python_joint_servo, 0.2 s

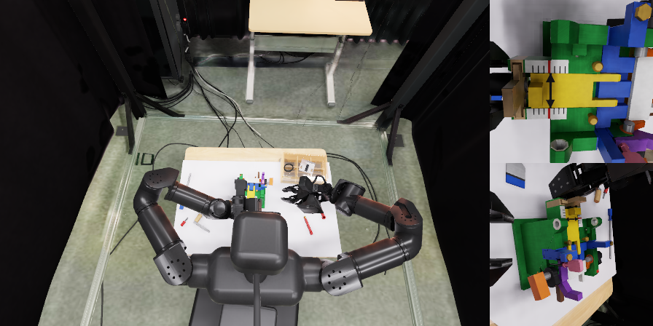R joints -103 -70 140 -115 -61 -6 25, 377 -146 126, 15 81 -57, 98 -20 -1, 36. L joints -92 37 -126 -137 149 -21 54, 304 15 77, 25 -25 -94, -3 -97 25, 36. Camera -88 36 1337, 46 1 -89, 3 -100 1
right.servo_j([-1.792, -1.213, 2.447, -2.013, -1.066, -0.096, 0.441])
right.gripper.move(0.036)
left.servo_j([-1.614, 0.641, -2.199, -2.398, 2.605, -0.369, 0.946])
left.gripper.move(0.036)

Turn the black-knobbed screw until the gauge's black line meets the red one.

left.servo_j([-1.604, 0.681, -2.212, -2.410, 2.576, -0.368, 0.891])
